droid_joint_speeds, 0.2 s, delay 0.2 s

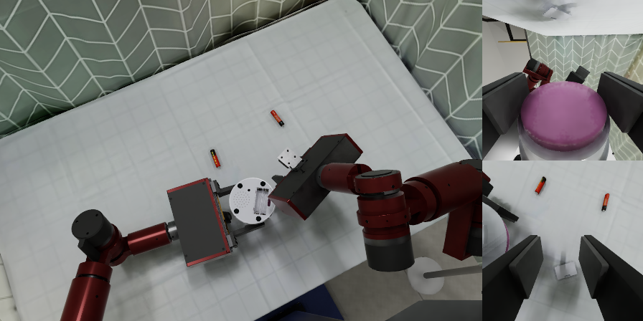R joints 136 -104 22 93 18 -106 -125, 370 -99 119, 42 12 -90, 35 -94 4, 37. L joints -111 -102 118 -48 -100 72 -70, 351 -9 94, -17 -98 6, 99 -17 0, 70. Camera 210 87 858, 29 -15 -95, -46 -89 0

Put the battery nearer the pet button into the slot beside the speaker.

[0.00, 0.00, 0.00, 0.00, 0.00, 0.00, 0.00, 0.53, 0.55, 0.09, -0.16, -0.85, 0.26, -0.38, -0.29, 0.62]
